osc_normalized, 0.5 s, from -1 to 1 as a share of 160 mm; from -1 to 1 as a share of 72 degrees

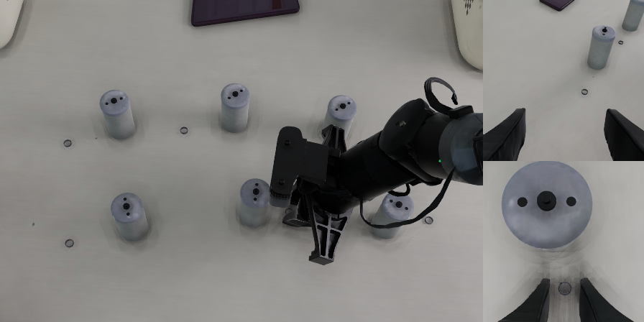R 291 -96 14, 8 43 -90, 99 -16 1, 24. L 341 293 100, 57 -67 -47, -76 -65 1, 61. Camera -2 -6 701, 46 -3 -89, -1 -100 3

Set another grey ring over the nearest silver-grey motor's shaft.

[-0.011, 0.022, 0.498, -0.003, 0.000, 0.003, 0.50, 0.005, -0.007, 0.011, 0.002, -0.004, 0.001, -0.25]
